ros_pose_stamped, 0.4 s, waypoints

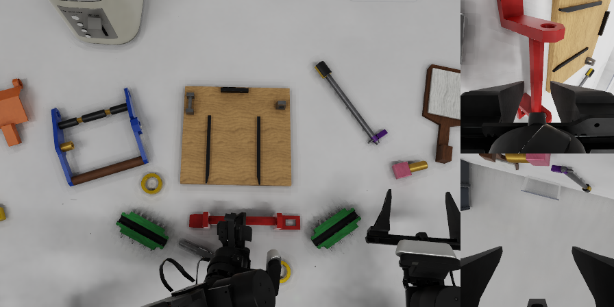R 244 -322 124, 99 -8 -8, 6 97 -23, 88. L 196 -19 53, 69 -25 -68, 70 1 71, 35. Camera 160 5 759, 24 0 -97, 2 -100 0
right_pose: {position: {x: 0.2443, y: -0.3220, z: 0.1235}, orientation: {x: -0.055, y: 0.734, z: -0.108, w: 0.668}}
right_gripper: {position: 0.0882}
left_pose: {position: {x: 0.1958, y: -0.0191, z: 0.0526}, orientation: {x: 0.679, y: 0.615, z: 0.187, w: 0.354}}
left_gripper: {position: 0.0349}

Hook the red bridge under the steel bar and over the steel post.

left_pose: {position: {x: 0.2035, y: -0.0225, z: 0.0427}, orientation: {x: 0.683, y: 0.612, z: 0.185, w: 0.351}}
left_gripper: {position: 0.0360}
